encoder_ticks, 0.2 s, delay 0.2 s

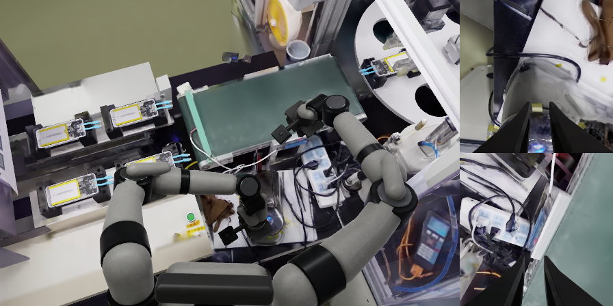R joints -73 47 -74 -76 -10 -18 -69, 493 -232 273, 1 1 -100, 77 64 1, 19. L joints -53 8 -86 -98 -64 -59 -64, 226 -99 143, 2 0 -100, 86 51 1, 19. Camera -49 -10 1336, 40 -1 -92, 2 -100 2
1212,2577,1201,1180,1932,1839,1262,19,1441,2140,1070,930,1321,1380,1321,19

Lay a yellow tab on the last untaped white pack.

1212,2577,1201,1180,1932,1839,1262,20,1460,2139,1070,936,1308,1369,1323,7
